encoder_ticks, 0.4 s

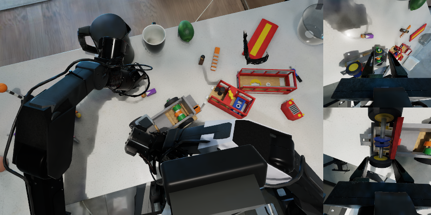R joints 62 133 -88 19 -21 34, 242 70 91, 22 18 -96, 39 -92 -9, 60. L joints -27 125 -104 29 -11 -49, 448 69 153, 21 -46 -86, 34 -80 50, 34. Camera 169 52 816, 26 -5 -96, -18 -98 0
2759,3561,1048,2267,1805,2429,60,1743,3476,870,2383,1922,1488,34

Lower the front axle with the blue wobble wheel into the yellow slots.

2749,3569,1070,2228,1815,2414,18,1743,3476,870,2383,1922,1488,35
